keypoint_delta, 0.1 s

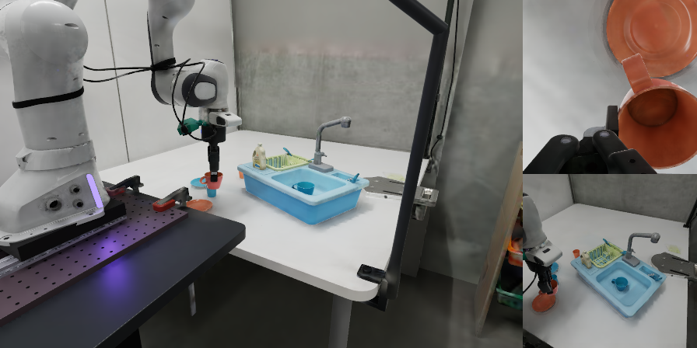R -152 342 933, -5 100 -3, -18 2 98, 57. Camera 454, 0 34 94, 100 0 0

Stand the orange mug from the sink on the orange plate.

R459527501506502545518500466
